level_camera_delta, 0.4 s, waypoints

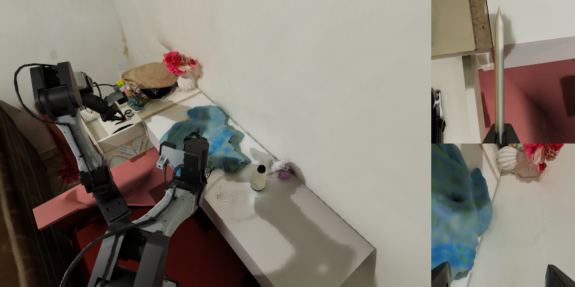R -73 620 514, -11 33 94, 16 -93 34, 59. L -394 758 771, 52 82 24, 48 -5 -87, 4. Camera 935, 0 77 64, 100 0 0

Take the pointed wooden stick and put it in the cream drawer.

R501514493496499500501 L402521562502485502496
